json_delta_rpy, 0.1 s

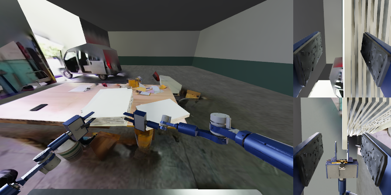R 617 164 196, 39 92 0, 0 0 -100, 46. L 621 429 197, 96 -29 1, 2 2 -100, 46. Base. Camera 109 -1 640, 88 0 -47, 0 -100 0

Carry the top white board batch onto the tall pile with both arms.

{"right": {"position": {"x": -4.0, "y": -9.9, "z": -0.5}, "grip": 0.54}, "left": {"position": {"x": -13.2, "y": 4.5, "z": -0.5}, "grip": 0.54}}
